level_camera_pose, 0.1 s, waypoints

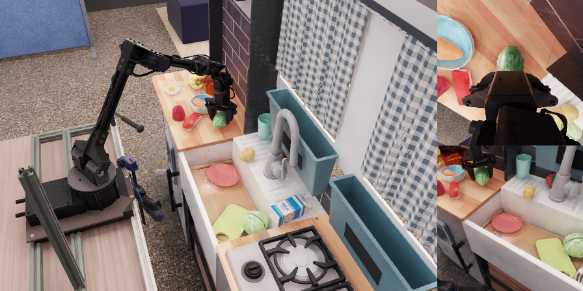R 7 705 889, 5 100 -1, 89 -5 -45, 43. Camera 742, 0 68 74, 100 0 0
R502676472505600499589495455043

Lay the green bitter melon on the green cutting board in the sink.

R501672473506600500589495455028
